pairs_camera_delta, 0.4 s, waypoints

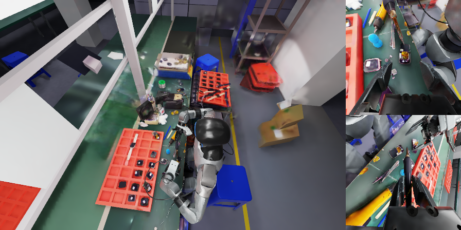R 28 172 929, -27 95 16, -70 -8 -71, 14. L 15 341 892, 32 -18 93, 91 34 -24, 56. Camera 974, 0 -58 -81

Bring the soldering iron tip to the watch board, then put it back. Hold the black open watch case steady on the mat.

R: position x=+0 y=+0 z=-1 rotation rx=+0.3 ry=-0.1 rz=+0.0 grip=-14 | L: position x=-3 y=-2 z=-10 rotation rx=+0.7 ry=-0.3 rz=-0.5 grip=+1
